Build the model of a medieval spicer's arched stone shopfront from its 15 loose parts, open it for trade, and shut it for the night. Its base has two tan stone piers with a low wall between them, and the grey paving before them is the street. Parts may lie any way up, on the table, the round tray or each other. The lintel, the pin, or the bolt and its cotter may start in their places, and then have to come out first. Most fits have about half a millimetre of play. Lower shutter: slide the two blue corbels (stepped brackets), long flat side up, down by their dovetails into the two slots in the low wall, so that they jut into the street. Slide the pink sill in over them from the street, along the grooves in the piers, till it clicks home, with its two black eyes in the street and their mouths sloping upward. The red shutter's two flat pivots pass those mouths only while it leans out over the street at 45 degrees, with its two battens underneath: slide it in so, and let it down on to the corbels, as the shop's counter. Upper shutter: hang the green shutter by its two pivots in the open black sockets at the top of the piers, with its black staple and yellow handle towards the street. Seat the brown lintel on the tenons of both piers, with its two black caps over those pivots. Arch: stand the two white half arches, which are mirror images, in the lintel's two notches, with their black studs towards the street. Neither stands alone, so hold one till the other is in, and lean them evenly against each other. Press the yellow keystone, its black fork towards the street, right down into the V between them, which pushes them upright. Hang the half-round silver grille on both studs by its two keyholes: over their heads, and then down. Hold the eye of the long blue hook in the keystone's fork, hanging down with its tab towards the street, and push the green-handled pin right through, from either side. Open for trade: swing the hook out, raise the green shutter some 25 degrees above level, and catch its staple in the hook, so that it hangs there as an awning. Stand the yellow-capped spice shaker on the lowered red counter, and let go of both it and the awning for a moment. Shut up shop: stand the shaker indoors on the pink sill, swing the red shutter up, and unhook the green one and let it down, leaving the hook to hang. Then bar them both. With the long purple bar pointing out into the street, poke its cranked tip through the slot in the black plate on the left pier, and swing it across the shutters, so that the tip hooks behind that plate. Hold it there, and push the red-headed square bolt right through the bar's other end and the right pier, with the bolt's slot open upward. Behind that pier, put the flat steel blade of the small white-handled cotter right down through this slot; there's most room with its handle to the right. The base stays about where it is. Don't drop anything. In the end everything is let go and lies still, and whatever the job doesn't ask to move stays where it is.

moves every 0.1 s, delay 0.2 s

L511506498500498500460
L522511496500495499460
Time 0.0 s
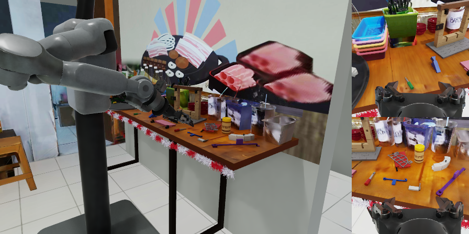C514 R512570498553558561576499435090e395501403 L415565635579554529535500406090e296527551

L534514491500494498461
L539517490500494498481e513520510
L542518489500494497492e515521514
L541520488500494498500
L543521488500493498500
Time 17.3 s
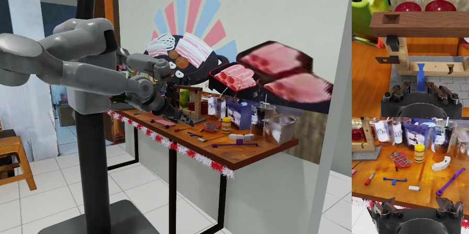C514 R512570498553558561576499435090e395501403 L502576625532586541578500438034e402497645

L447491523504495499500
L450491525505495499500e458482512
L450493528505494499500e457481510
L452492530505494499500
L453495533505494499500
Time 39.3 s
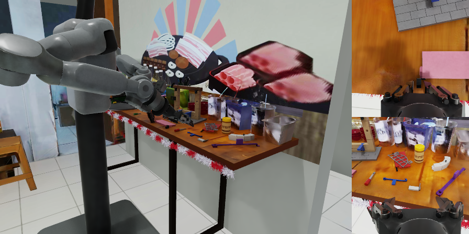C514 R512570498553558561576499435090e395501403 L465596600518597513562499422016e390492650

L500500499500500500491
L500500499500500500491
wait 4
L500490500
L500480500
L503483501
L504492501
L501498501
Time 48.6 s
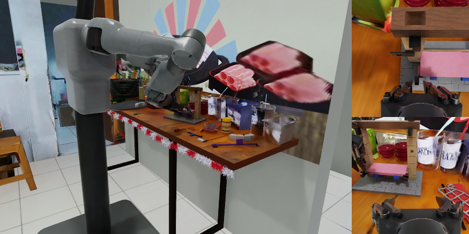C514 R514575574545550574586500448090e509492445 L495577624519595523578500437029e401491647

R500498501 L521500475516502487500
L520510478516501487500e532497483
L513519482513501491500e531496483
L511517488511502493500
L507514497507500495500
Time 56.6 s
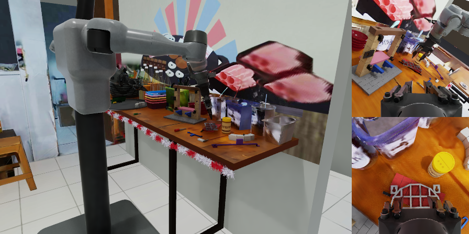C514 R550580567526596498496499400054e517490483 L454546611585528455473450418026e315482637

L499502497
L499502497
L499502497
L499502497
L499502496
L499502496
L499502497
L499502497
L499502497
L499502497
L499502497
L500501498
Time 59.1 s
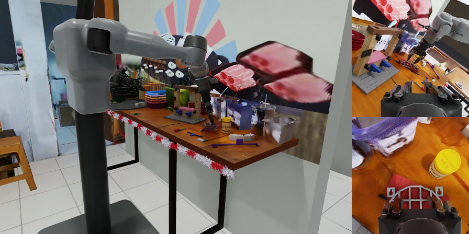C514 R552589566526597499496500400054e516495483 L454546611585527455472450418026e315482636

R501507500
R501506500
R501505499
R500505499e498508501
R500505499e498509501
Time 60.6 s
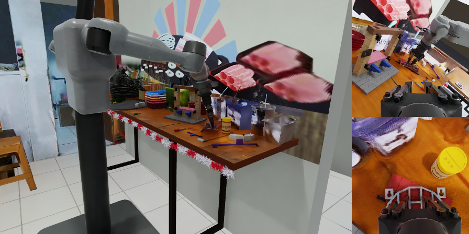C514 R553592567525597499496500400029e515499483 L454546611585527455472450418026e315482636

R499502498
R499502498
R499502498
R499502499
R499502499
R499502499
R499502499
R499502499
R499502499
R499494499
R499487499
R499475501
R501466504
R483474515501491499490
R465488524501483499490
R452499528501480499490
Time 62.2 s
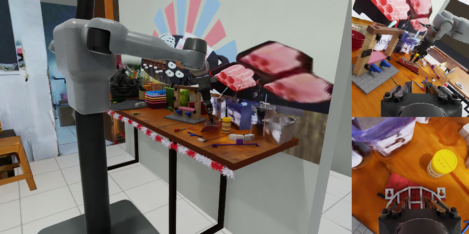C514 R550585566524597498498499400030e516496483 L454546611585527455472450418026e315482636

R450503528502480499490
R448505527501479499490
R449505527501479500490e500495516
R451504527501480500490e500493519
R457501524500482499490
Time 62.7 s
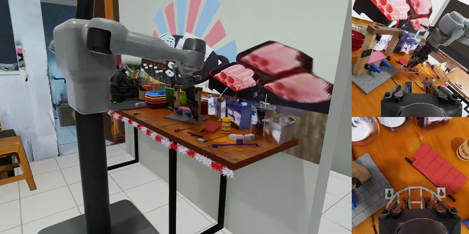C514 R528586578525597508531500405030e516497486 L454546611585527455472450418026e315482636

R461500523501484499490
R464500523501485499490
R472501517501489499490
R478501514501492500490e499493514
R489499508500496500490e500491508
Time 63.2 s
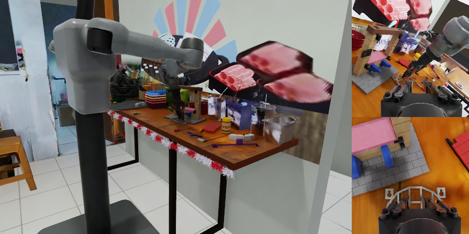C514 R508589588522596515556500417030e515496493 L454546611585527455473450418026e315482636

R499495505
R502495504
R502496503
R502496503
R502496503
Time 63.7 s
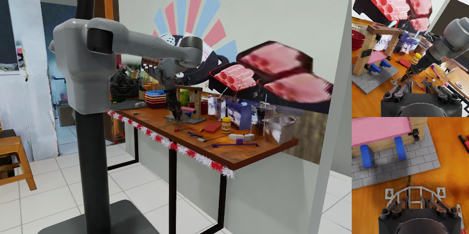C514 R504589590521597516560500420030e515494497 L454546611585527455473450418026e315482636

R501497502
R500498501
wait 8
R501506500
R501511500
R500514499
R498512499
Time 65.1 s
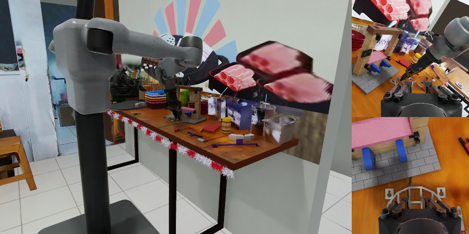C514 R505589591522596517560500420030e515494497 L454546611585527455473450418026e315482636

R499510499
R499509499
R499507499
R499507499
R500508499e500498501
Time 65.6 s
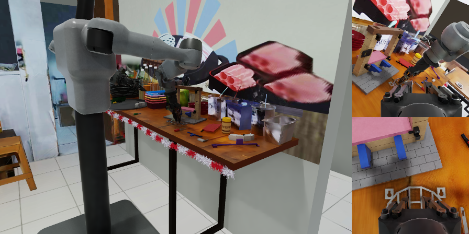C514 R505593591522596516560500420030e514496497 L454546611585527455473450418026e315482636

R500508499e500497501
R500504499
hold
hold
hold
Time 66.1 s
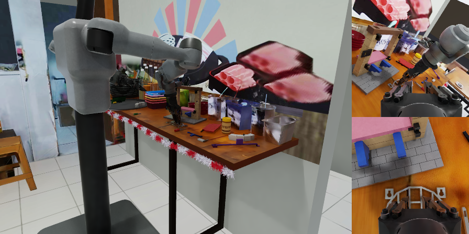C514 R504595590521596516560500420030e514496498 L454546611585527455473450418026e315482636

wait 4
R500501500500500501514
R500501500500500501512
R501500500500500500509
hold
hold
hold
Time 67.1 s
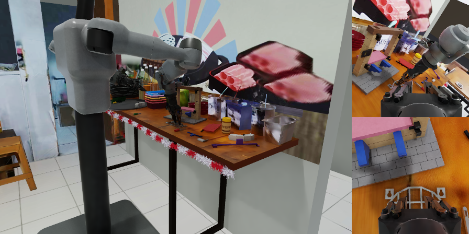C514 R504596591521596516560500420040e514496498 L454546611585527455473450418026e315482636

hold
R499491498
R497483497
R495473497
R495468495
R513476482503494498540
R532487468506489497540
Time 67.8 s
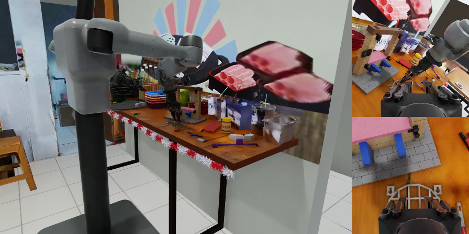C514 R503589589521597515560500420040e515493494 L454546611585527455473450418026e315482636

R545498453505489496539
R548501449505490496520
R547502450505490496509e491483427
R547502449505490495500e486482431
R544501453504491495500
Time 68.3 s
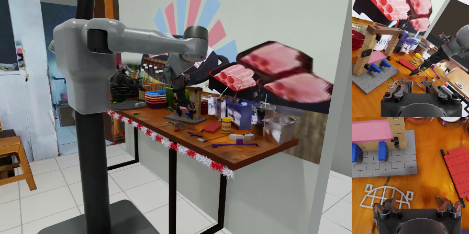C514 R521584572521592532577504437088e515487465 L454546611585527455473450418026e315482636

R539502457503492496500
R533502464503494496500
R531502467503495497500e485488468
R523502473502496498500e489486478
R523500477502497497500
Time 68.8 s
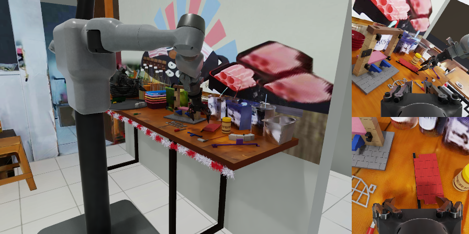C514 R537584557522588542587501450089e509482443 L454546611585527455473450418026e315482636

R512499489
R505501493
hold
hold
hold
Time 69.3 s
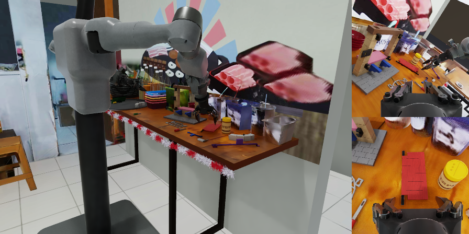C514 R543585550523587545589500454089e506479437 L454546611585527455473450418026e315482636

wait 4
R502508505
R504515508
R503519508
R502517506e509496518
R502514506e508494516
R502509504
R502506504
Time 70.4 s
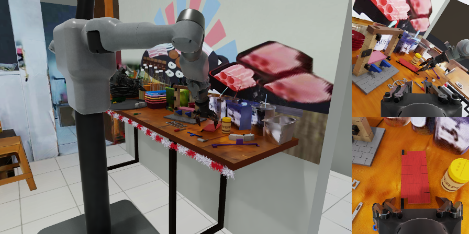C514 R545591553523586545589501454089e508480442 L454546611585527455473450418026e315482636

R501506503
R501507502
R501507503e505494511
R501506502e504493511
R502504501
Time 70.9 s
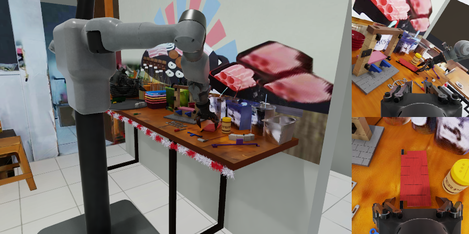C514 R546594555523586545589501454089e510479445 L454546611585527455473450418026e315482636

R502502502
R501502501500500500466
R500502501500500501466
R500502500499500501475
R500502499499500500487
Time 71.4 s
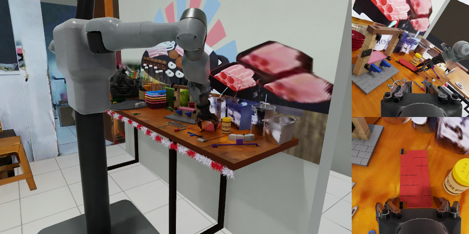C514 R546595556523586545589501454075e511478448 L454546611585527455473450418026e315482636

R500502499499500500487
R499502499500500500487
hold
R499502499
R499502499
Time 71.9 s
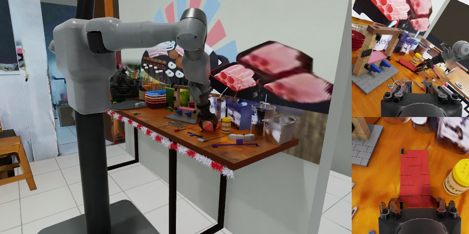C514 R546595556523586545589501454069e511478448 L454546611585527455473450418026e315482637

R499502499
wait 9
R499493499 L510503494
R499485499 L521506488
R498472502501498499490 L521507486
R499463505503496498490 L516506488
R488467508507489494490e490487480 L508504494
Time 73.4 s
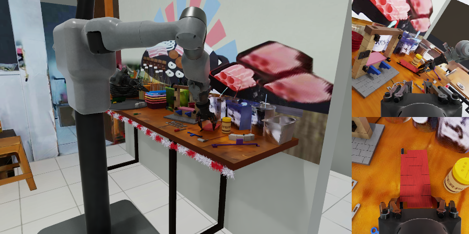C514 R545592555522587544589501455069e510477446 L459548609585527455473450418026e320481640

R478474509510483491490e487491475 L502502498
R469484506510479492490
R473485507510478492490
R476487507509478492490
R476487508509478492490
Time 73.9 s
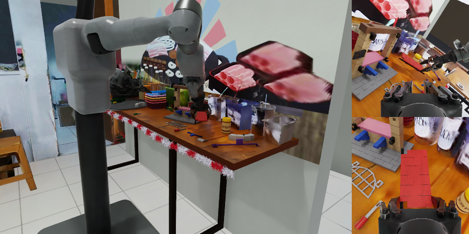C514 R535580559516577561598494481069e505473437 L462549606585527455472450418026e325481643

R477487509509478492490
R478488509508477492490
R481488509507477491490
R483488510507477491490
R482488511506476491490
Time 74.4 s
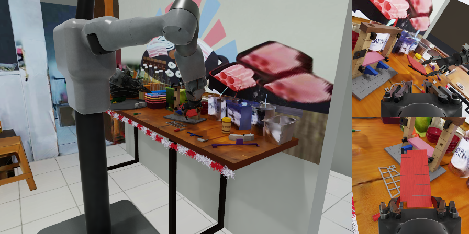C514 R521574565497565576595480522069e503474432 L462549606585527455472450418026e325481643

R483489511505476491490
R483488513504477490490
R484488514504477489490
R483486516505476489490
R485487516504476489490
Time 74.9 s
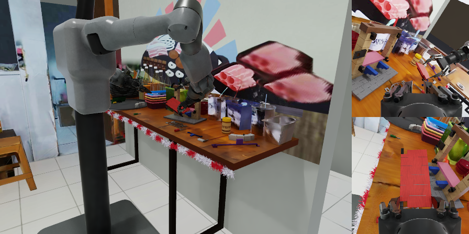C514 R509569569473560575573462557069e506472438 L462549606585527455472450418026e325481643

R485487516503476488490
R485486517503476487490
R486485518503476486490
R486486518503477486490e508496526
R486485518503477485490e507497525
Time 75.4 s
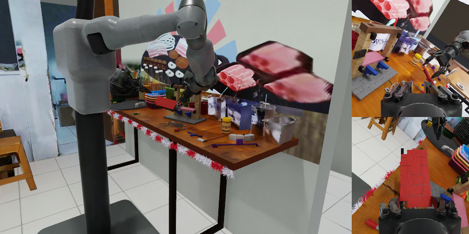C514 R500564575455564563534447578069e511468451 L462549606585527455472450418026e325481643

R485486519503477486490
R485486519502478485490
R486485520502479483490
R485484520503479482490
R484484520503479482490e502489526
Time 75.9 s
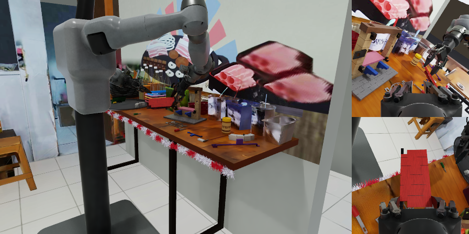C514 R492559582451575545486442581069e514464464 L462549606585527455472450418026e325481643

R484485520503479482490e501489526
R484484521503480482490
R485485520503481480490
R485484521503481479490
R485484521504483479490
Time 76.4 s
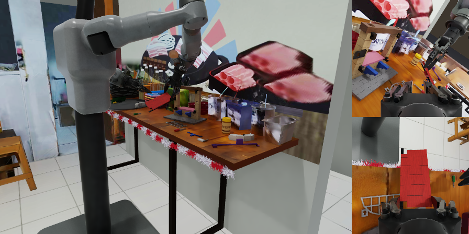C514 R486554589464588533442452566069e514458477 L462549606585527455472450418026e325481643

R486484522504484478490
R486485521504485477490
R485485522505485477490
R485485521505486477490
R487486521505487477490e481471529
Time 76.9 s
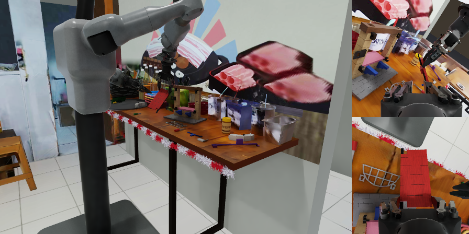C514 R481549599492594532413478543069e511448489 L462549606585527455472450418026e325481643

R488487519505489479490e481472528
R491489516505491480490
R493492513504493484490
R493494510503494488490
R497496506501497494490
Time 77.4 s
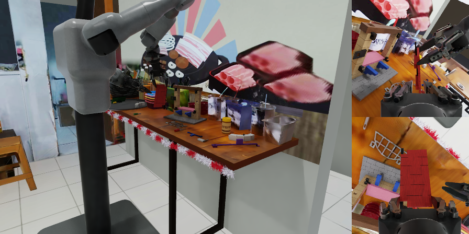C514 R477543608522588542404512526069e504438502 L462549606585527455472450418026e325481643

R498498502
R500498502
R501498502
R501497501
R501497501
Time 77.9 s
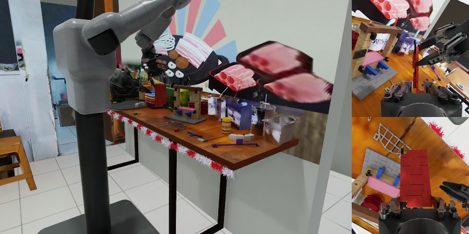C514 R476542610525586544404517523069e501436506 L462549606585527455472450418026e326481643

R501498501
R500498501
R500498501
R500498501
R500498501
R500498501
R500498501
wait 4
L508504496
L516507492
L511506492
L509505494
L510505495
L510505493
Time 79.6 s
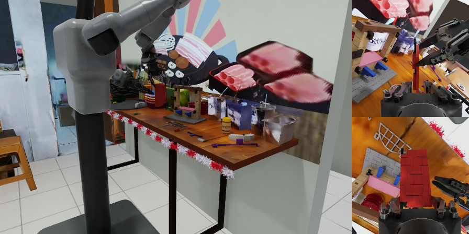C514 R476542610525586544404517523069e501436506 L467551604585527455472450418026e331481646

L508504495499501500500
L506503496
L505502498
L506501498
L506501498
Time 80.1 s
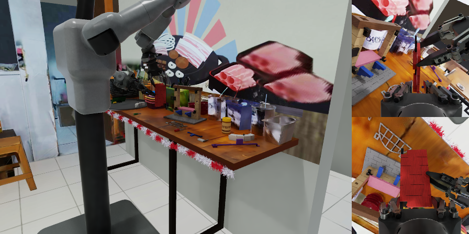C514 R476542610525586544404517523069e501436506 L471553602584527454472449419026e337481649

L504500498
L503500499
L504499499
L503499499500500499474
L502499500500499499474
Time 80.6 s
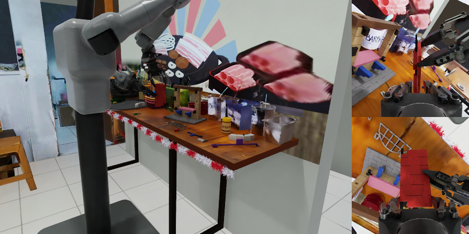C514 R476542610525586544404517523069e501436506 L473554601584527454472449419026e340481650

L500500500500500500484
L500500501500500500495
L500500501500500500495
L500500501500500500495
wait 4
R500500500500500500518
R500500500500500500518
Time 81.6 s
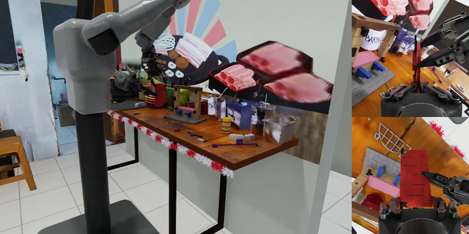C514 R476542610526586544404517523069e501436506 L473553600585526454472449419006e340481650

R500500500500500500515
R500500500500500500505
hold
hold
hold
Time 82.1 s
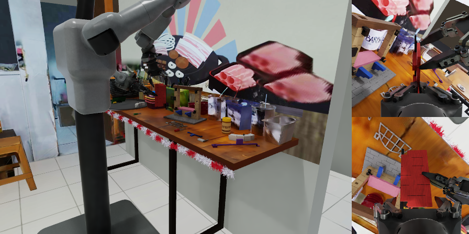C514 R476542610526586544404517523086e501435505 L473554601585527454472449419006e340481650

R498492496
R495483491
R494477489
R494477489
R497486494
R500495498
hold
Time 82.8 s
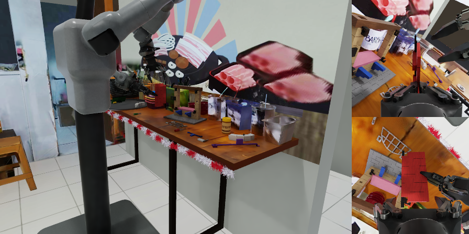C514 R473533606525586544404517523086e500432500 L473554600585526454472449419006e340481650

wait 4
R507497498504505503500 L501501499496496505495
R514493497508511505500 L502503497491492509495
R521494494511516509500 L504503495487488511495
R523497494513518511500 L505506496485486513495
R526501493513519513500 L506506495484486513495
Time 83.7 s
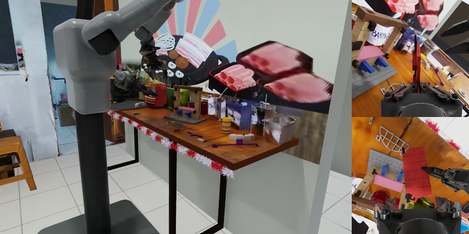C514 R477531606526583548406510534086e502433495 L475554601586530459484440422006e340481650

R525504492513519513500 L508506495484486512495
R526507492513518513500 L510506495484485511495
R524510492513517514500 L511506497484485511495e509509502
R524512493512517514500 L513505498484485510495e511511503
R523514493512515514500 L515505500484483509495
